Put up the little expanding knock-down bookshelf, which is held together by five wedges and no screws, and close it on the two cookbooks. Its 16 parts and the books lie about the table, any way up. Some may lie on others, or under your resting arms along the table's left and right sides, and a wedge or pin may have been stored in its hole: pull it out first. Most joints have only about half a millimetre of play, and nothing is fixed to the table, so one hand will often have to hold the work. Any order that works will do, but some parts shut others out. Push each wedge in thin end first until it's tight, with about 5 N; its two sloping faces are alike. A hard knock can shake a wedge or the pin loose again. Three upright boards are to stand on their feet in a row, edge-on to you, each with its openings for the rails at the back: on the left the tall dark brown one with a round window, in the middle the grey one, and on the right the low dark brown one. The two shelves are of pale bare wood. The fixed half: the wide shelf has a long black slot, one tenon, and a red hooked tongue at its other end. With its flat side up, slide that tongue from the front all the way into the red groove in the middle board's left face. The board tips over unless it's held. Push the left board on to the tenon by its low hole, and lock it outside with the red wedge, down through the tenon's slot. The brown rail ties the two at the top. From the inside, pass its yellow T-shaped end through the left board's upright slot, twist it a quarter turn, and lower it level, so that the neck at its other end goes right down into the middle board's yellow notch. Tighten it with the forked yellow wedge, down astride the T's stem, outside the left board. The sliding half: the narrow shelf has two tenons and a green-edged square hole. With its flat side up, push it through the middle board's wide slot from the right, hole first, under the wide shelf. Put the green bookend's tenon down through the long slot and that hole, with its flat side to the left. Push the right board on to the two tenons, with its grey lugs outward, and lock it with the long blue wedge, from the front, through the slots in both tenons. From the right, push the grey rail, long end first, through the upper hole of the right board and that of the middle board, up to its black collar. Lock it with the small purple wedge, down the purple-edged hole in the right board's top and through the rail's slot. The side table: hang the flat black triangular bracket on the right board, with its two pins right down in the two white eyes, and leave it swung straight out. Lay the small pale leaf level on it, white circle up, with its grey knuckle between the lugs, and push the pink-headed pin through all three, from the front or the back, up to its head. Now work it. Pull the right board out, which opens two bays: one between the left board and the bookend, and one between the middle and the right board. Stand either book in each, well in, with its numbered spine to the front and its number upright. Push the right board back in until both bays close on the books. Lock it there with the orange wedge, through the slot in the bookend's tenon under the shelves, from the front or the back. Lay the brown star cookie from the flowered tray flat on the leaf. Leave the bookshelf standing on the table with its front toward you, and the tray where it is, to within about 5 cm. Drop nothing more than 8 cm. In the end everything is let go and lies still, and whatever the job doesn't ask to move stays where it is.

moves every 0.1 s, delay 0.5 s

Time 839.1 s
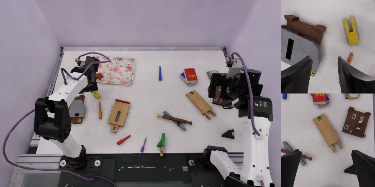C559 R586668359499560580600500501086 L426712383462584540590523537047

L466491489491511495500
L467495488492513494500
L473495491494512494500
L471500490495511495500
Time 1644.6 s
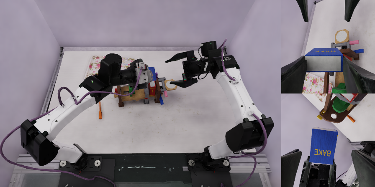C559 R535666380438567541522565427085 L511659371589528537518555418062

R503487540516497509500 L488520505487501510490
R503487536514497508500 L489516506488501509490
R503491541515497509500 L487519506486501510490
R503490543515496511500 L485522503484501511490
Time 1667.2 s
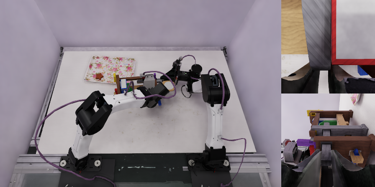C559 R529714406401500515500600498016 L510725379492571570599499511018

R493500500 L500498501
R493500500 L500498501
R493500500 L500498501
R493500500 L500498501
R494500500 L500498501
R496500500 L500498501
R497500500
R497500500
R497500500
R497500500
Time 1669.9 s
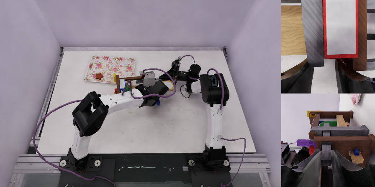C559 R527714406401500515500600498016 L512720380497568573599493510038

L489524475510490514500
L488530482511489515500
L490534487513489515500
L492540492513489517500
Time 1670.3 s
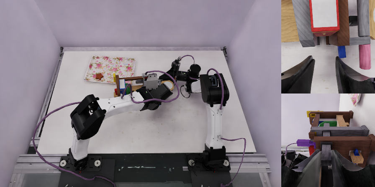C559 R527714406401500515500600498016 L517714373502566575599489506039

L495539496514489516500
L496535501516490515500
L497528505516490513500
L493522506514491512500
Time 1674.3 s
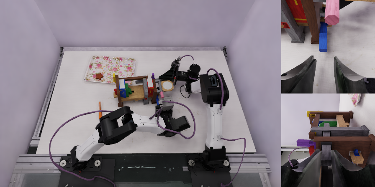C559 R527714406401500515500600498016 L528726369483524596598498518033

L492512509497501504500
L492513508497501504500
L492513506497501503500
L494512504497501503500
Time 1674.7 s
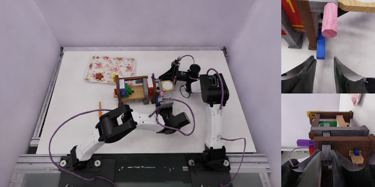C559 R527714406401500515500600498016 L528725373482523596598496519033

L494511502497501503500
L494511502497501504500
L494511502497501504500
L494511502497501504500
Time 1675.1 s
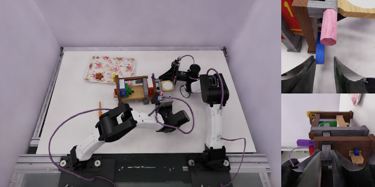C559 R527714406401500515500600498016 L528725375482523596598496519033

L495510501497501503500
L496507501498501502500
L499503500
hold
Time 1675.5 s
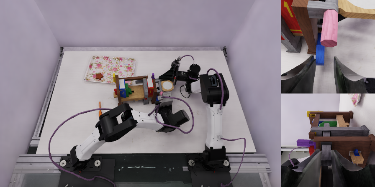C559 R527714406401500515500600498016 L528726375482523596598496519033

L501498500
L501498500
L500498500
hold
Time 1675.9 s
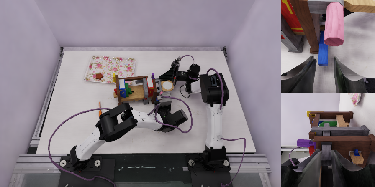C559 R527714406401500515500600498016 L526729375482525595598500519033

hold
hold
hold
hold
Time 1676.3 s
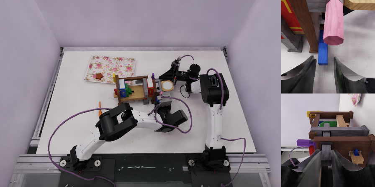C559 R527714406401500515500600498016 L526729375482525595598499518033

L500498500
L500498500500500500468
L500498500500500500468
L500498500500500500480
L501498500500500499487
L501498500500500499487
L501498500500500499487
L501498500
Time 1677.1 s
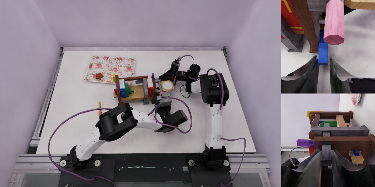C559 R527714406401500515500600498016 L526729375482525595598500518018

L501498500
L501498500
L501498500
L501498500
L501498500
L501498500
L501498500
L501498500
L501498500
L501498500
L501498500
L501498500
R499500500 L500498502
R499500499 L499497504500499499490
R499501498500499500490 L498497506
R498501496 L497496508501498499490
R498501495500497500490 L497495510
R498502493500496500490 L496495511502497499490
R498502490500495500490 L495494512503497499490
R497503488500494500490 L494494513503496499490
R497503486500492500490 L494493514503496499490
R497504483499491500490 L493492515504495499490
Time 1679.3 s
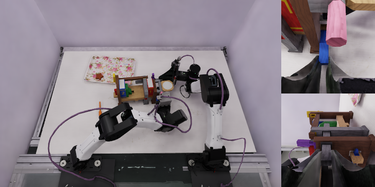C559 R527714406401500515500600498015 L526729376482525595598499519014

R497504483499491500490 L493492515504495499490
R498504483499492499490 L493493514504496499490
R498504483499492499490 L494492513504496499490
R498504483498492499490 L494492513504496499490
R498503487498494500490 L495493510503497499490
R499502490499495500490 L497494508503497499490
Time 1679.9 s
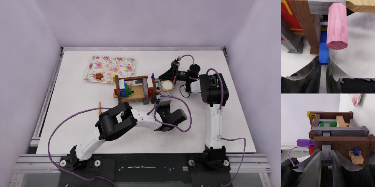C559 R526714406401500515500600499015 L526729376482526595598499519015

R499502494499497500490 L498495506502498499490
R500502495 L499496505502498499490
R500501497499499500490 L500497503502499499490
R501501499 L502498501501500499490
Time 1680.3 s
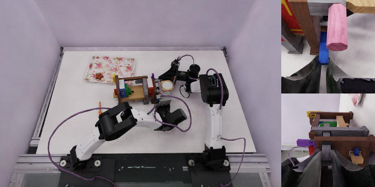C559 R526714406401500515500600500015 L525729377482526595598500519015

R502500500499501500490 L503499500
R502501500 L503499500
R501501500 L502499500
L502499500
L502499500
L502499500
L502499500
L502499500
L502499500
L502499500
L502499500
L502499500
L502499500
L502499500
R501501498499499500490 L500498503
R500501497 L499496505502499499490
R499502493499496500490 L497495508502497499490
R499502489499494500490 L495494511503496498490
R498503486499492499490 L494493512504496498490
R498504483499491499490 L493492514504495498490
R498504480499489499490 L492492515504495497490
R498504478499488499490 L491492517505494497490
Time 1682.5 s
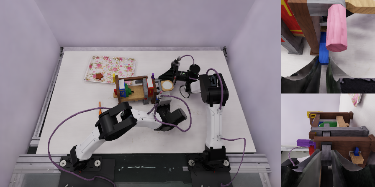C559 R526714406401500515500600499016 L525729377482526595598500519015

R497505478499488499490 L491491517505494497490
R497504478499488499490 L491490516505494497490
R498503483499491499490 L493492513504495497490
R499503487499493499490 L495494511503496497490
R499502490499495500490 L496495509503497498490
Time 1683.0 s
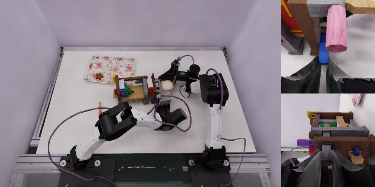C559 R526714406401500515500600499015 L525729377482526595598501519015

R499502493500496500490 L498496507502498498490
R499502493500496500490 L497496507502497498490
R500501495500497500490 L499497505502498498490
R501501498500498500490 L501498503501499499490
R501500500500500500490 L502499501501500499490
L502499500
L502499500
L502499501
L502499501
L502499501
L502499501
L502500501
L502499501
L502499501
L502499501
L502499500
L502500500
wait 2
R501500499500499500519 L501500500500500499527
R501501499500499500519 L500500500500500500527
R503501502499499500518 L499500495500500500524
R506499509 L493504488497500505500
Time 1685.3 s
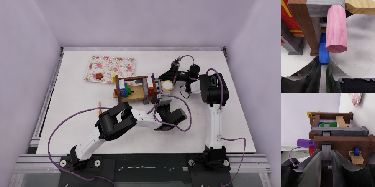C559 R526714406401500516499600499015 L525729377482525595598500519014

R509499515 L490507482496500508500
R511499519 L490506479495500508500
R515498528 L494502472495501508500
R521498535501503500500 L496500467495501508500
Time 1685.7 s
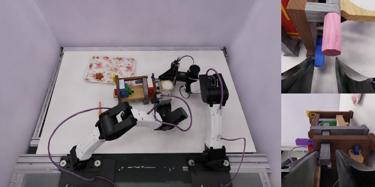C559 R526714405401500514500600498032 L528727378483523596598494519039

R520492537505503499500 L483497462492500512500
R515487535507503497500 L470496459490499516500
R510486528508502497500 L458500466489497519500
R501483523513501496500 L448491473486497519500
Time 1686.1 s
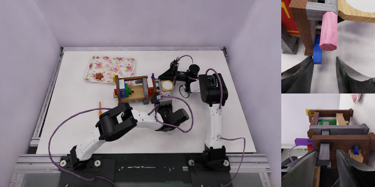C559 R526715406401500512500600498033 L529726376482522596598492520040

R496479519517501496500 L445479479484497515500
R492476517520500496500 L440473483481498512500
R489472515522500496500 L435475486479498510500
R489470513521500496500 L434488489479498512500
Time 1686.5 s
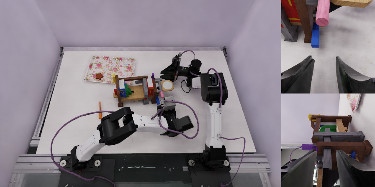C559 R529713414401500512500600500033 L531724366484525596598493518040

R488467511522500496500 L432501490477499514500
R489464512523501497500 L432509487475501515500
R492464513522502497500 L436513485476502516500
R491464512523502497500 L436510484477503513500
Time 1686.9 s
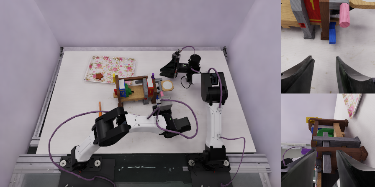C559 R528712418401503511504599511033 L521714362482532593598496521040

R490465511523502497500 L437511483477503511500
R491466511521502497500 L441515482478504511500
R489465510522502497500 L441516482478504509500
R488464510523501497500 L442518480478505507500
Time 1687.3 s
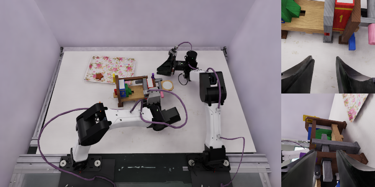C559 R524710417400504507506598521033 L509710363479542588597499523040

R491466510522502497500 L447521479479505507500
R490465509523501497500 L447521478481506505500
R489465507524501497500 L448522476481507504500
R492467508521502498500 L454525476482507505500
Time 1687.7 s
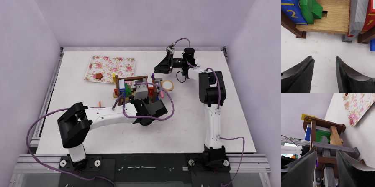C559 R520707417400506506507594533033 L496708363479551583597502523040

R490466506523501497500 L452524476484506503500
R489465505524500497500 L453526475485507501500
R493467507522501498500 L459529475485506503500
R491466505523500498500 L459527475487506502500
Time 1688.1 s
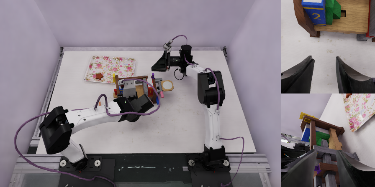C559 R515705417400508504509588546033 L482708361483560578598501521040

R490466503524500497500 L463527476489507501500
R488466502525499497500 L454536474490506501500
R488465502525499497500 L454535475491506501500
R490466502523499498500 L464533478491506502500
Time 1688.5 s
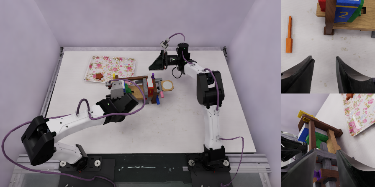C559 R512703416400510502509582556033 L471709359486563576598498520040

R493468503522500498500 L475535481490507504500
R496471503520501498500 L482538482488507505500
R497471504519501499500 L484540482487507506500
R498470505518501499500 L486537483487506506500
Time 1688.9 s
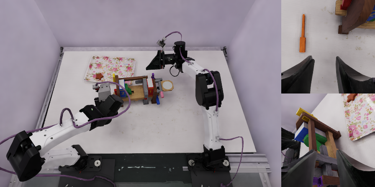C559 R508701414401512500509574567033 L460711357489563576598493520040

R498470505517501500500 L489533483487506505500
R497470504517501499500 L491531482488506504500
R496469503517500499500 L490532481487506504500
R496468503518500499500 L489534480487505504500
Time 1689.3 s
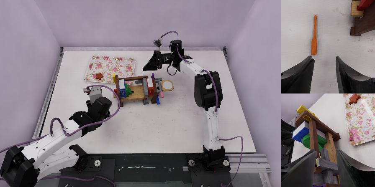C559 R504699412401514497507565576033 L451715356489562577598492520040

R496467503519500500500 L489533481487505504500
R498469503517500500500 L491531481488505504500
R500470505514501500500 L493528480488505504500
R502472506512502500500 L495527480488505503500
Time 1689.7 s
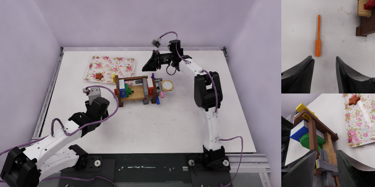C559 R503699411401516497507560580033 L450717357489563577598494520040

R503473507510502500500 L495526480488505503500
R503472508510503501500 L495526479488505503500
R502472508510502501500 L495526479488504503500
R502473507509502501500 L495524480489504503500
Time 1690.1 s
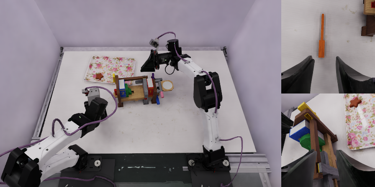C559 R501698410402517495505553585033 L448719357488563576598495520040

R501479505507501501500 L496516485491503502500
R501491502503501500500 L497509490494502501500
R501503500 L498504495497501501500
R500510500 L499501498
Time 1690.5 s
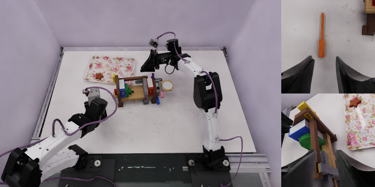C559 R501697410402518496505551586033 L448721356489565576598496518040

R500510500497500499500
R500509500
R500509500
R500508500
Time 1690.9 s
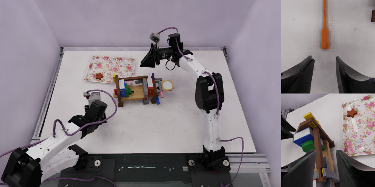C559 R501689411401516498505543590033 L447726352490571570599499515040

R500508500
R500507500
R500507500
R500507500
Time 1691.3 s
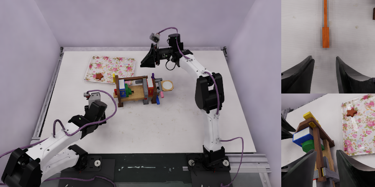C559 R501689411401517498506543590033 L447726352490571569599499515040

R495506496503498499500 L503502509503500499490
R491504492509496498500 L505505517505501498490
R488503488513494498500 L504511520505501498493
R486500486516494497500 L502513522504500498500
R485497484519493497500 L502512518503500498500
R487495484521493497500 L503509515502501497500
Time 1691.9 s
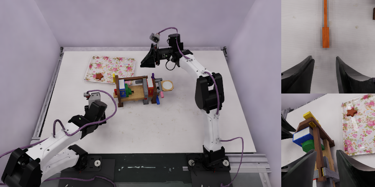C559 R501689411401517498506543590033 L447726352490571570599499515039

R488491483522492498500 L504505513503501497500
R490487482522492498500 L503505511502501498500
R493483485519494499500 L503505508
R496482486516495500500 L503504507
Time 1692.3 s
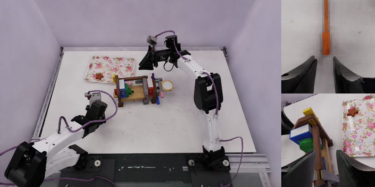C559 R498692409402519495502534594033 L446731355488571570599501516030

R498483488513496501500 L502503507
R499486489511497501500 L502503506500500498500
R500489489509497501500 L502504506
R501488491507498501500 L502502505
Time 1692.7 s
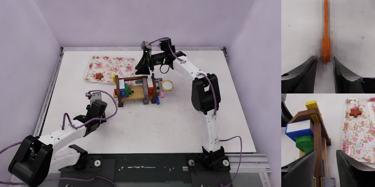C559 R493696404403524490495519598033 L445734357488570570599501516030

R500486491508498501500 L503500505
R499485490508498501500 L503498505
R498485489508498501500 L503498504
R499483491506499501500 L503499504
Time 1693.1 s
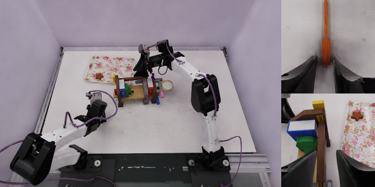C559 R491696401404525488490510599033 L445735358488570570599501516030

R500482494505499501500 L503499504
R501480496505500502500 L503499504
R501480496505500502500 L502499503
R501480496504500502500 L502499502
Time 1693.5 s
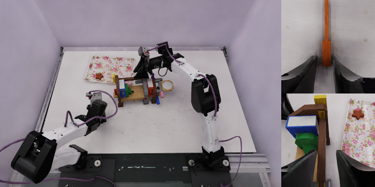C559 R491698400404526487488506599033 L445736358488571570599501516030

R501479497504500502500
R501480498504500502500
R501486498503500502500
R500495499
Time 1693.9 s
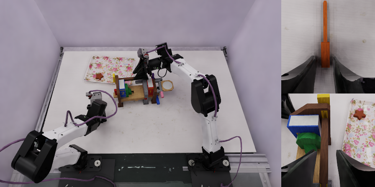C559 R491699399405527486487505599033 L446736359489571570599499516030

R500503500
R499506501
R500506501
R499505501
